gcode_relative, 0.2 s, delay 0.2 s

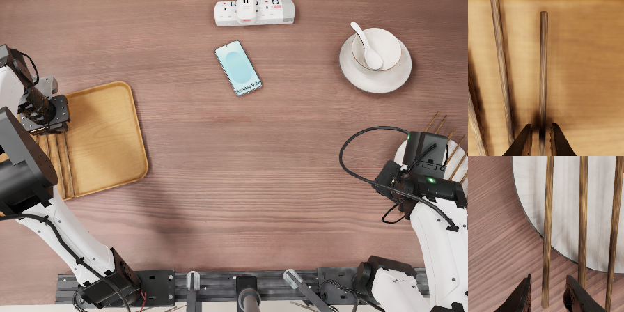R 209 -320 58, 28 -20 -94, -60 -80 -1, 20. L 363 434 16, -2 -2 -100, 27 -96 2, 14. Camera 16 18 889, 30 1 -95, -1 -100 -1

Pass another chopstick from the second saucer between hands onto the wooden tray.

T1 G91 G1 X0.4 Y-0.3 Z-4.0 A0.0 B0.1 C0.0 S19.3
